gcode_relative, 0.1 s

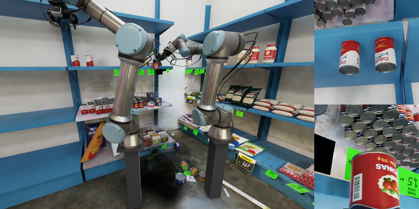R 494 78 862, 46 69 -56, -82 57 2, 53. L 199 656 1051, 84 14 -53, -17 99 0, 66. Camera -771 231 794, 96 -12 -26, -13 -99 -1

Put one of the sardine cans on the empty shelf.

T1 G91 G1 X7.8 Y1.4 Z7.2 A0.0 B0.0 C0.0 S22.1
T2 G91 G1 X0.0 Y0.0 Z0.0 A0.0 B0.0 C0.0 S66.4
